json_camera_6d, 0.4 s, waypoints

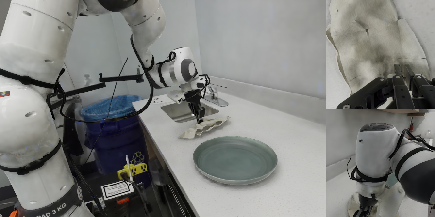R 173 60 922, 30 89 34, -29 -26 92, 12. Camera 404, -16 -94 -31
{"arm": {"position": [0.173, 0.060, 0.922], "rotation": [-0.910, 0.372, -0.180, -0.288, -0.258, 0.922], "gripper": 0.012}}

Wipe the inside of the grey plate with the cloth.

{"arm": {"position": [0.171, 0.060, 0.921], "rotation": [-0.914, 0.362, -0.184, -0.289, -0.261, 0.921], "gripper": 0.052}}
